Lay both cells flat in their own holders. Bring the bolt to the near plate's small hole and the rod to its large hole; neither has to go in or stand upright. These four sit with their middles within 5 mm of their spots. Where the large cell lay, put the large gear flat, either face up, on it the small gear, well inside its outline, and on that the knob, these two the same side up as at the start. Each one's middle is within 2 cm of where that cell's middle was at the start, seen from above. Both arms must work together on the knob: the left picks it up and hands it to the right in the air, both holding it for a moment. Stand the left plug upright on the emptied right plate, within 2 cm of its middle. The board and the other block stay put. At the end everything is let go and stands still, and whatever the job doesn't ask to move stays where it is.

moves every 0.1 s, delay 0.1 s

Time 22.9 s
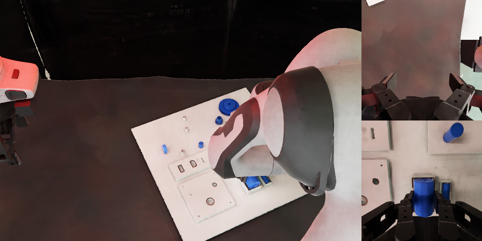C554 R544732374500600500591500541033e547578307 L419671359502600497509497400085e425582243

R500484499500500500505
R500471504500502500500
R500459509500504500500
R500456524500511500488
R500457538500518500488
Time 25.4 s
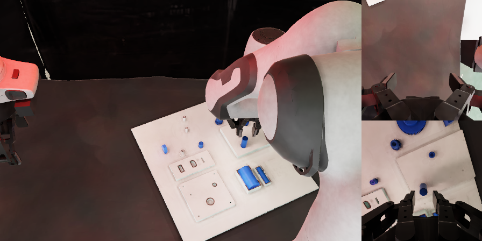C554 R544720400500600499600500503030e547581314 L419671359502600497509497400085e425582243

hold
R500505499
R500510499
R500519499
R500526500
R500528502
R500527503
R500520504
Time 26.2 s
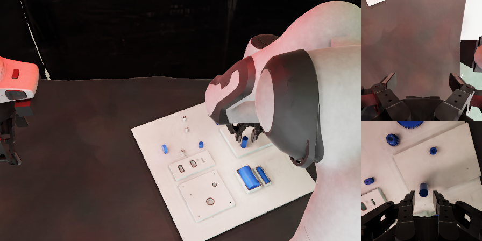C554 R544726399500600497600500503030e547582317 L419671359502600497509497400085e425582243

R500514505
R500508506503499500500
R500504506503499500500
R500503506503499500500
R500502505503499500500
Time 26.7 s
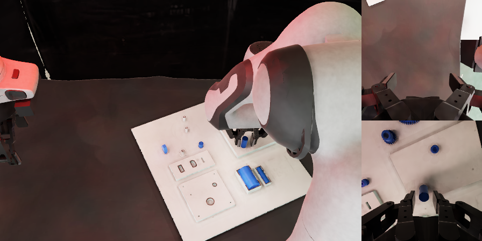C554 R544730399500600497600500503030e547584321 L419671359502600497509497400085e425582243

R500503505503499500500
R500503503
R500503501
hold
hold
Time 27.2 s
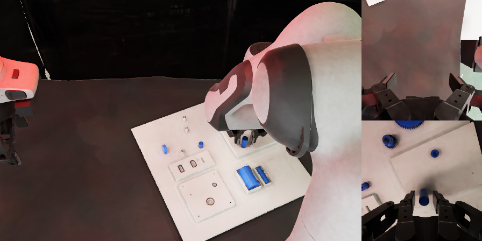C554 R544730400500600499600500504030e547584321 L419671359502600497509497400085e425582243

hold
hold
hold
hold
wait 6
R500498500500500500470
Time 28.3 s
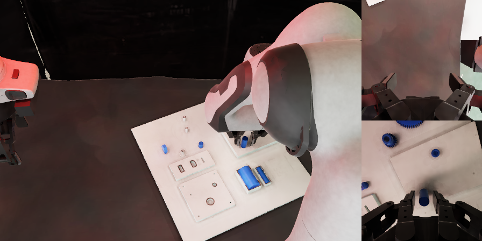C554 R544731400500600500600500504030e547584322 L419671359502600497509497400085e425582243

R500498500500500500470
R500498500500500500473
R500498500500500500482
R500492499500500500485
R500486499500500500485
